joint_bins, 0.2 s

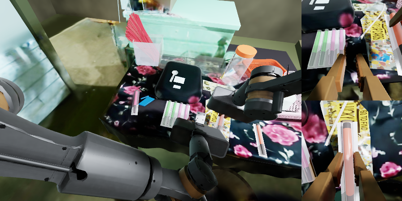R joints 70 99 101 93 122 -21 -85, 648 -280 93, 30 -16 -94, -47 -88 -1, 12. L joints -64 126 39 -79 -63 52 -117, 604 -165 102, 72 -26 -64, -35 -94 -1, 12. Base. Head 0 52. Camera 341 -4 544, 64 0 -77, 0 -100 0

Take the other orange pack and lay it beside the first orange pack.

135 117 102 151 115 161 119 22 140 134 153 134 137 149 91 11 128 128 128 128 128
